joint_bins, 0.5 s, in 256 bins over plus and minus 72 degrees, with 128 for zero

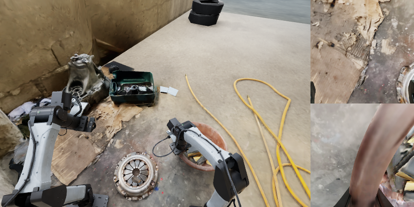R joints 33 101 82 -73 4 1, 268 -148 116, 1 -7 -100, 53 -84 6, 22. L joints 12 76 97 -84 6 12, 270 351 304, 45 -1 -89, -2 -100 -1, 98. Camera -83 -19 882, 68 4 -73, 10 -99 3

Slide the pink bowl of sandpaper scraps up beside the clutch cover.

133 128 120 135 129 133 43 128 128 128 128 128 128 255
